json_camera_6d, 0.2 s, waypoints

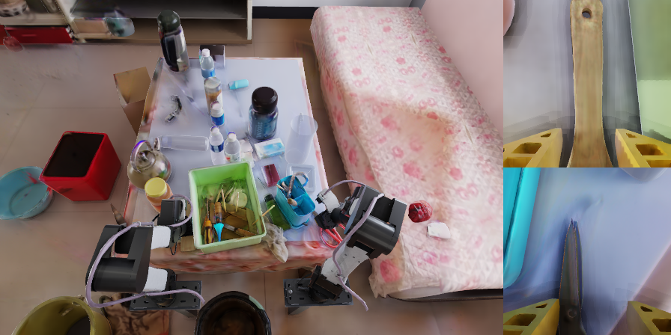R 273 180 1056, -34 12 93, 81 -47 35, 43. L -239 208 1018, 8 7 99, 98 -16 -7, 35. Camera 998, 2 -54 -84
{"right": {"position": [0.273, 0.180, 1.056], "rotation": [-0.482, -0.874, -0.058, 0.809, -0.469, 0.354], "gripper": 0.043}, "left": {"position": [-0.239, 0.208, 1.018], "rotation": [-0.157, -0.985, 0.079, 0.984, -0.162, -0.073], "gripper": 0.035}}

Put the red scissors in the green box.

{"right": {"position": [0.266, 0.195, 1.056], "rotation": [-0.475, -0.879, -0.027, 0.806, -0.448, 0.387], "gripper": 0.045}, "left": {"position": [-0.236, 0.216, 1.027], "rotation": [-0.157, -0.983, 0.094, 0.980, -0.167, -0.109], "gripper": 0.035}}
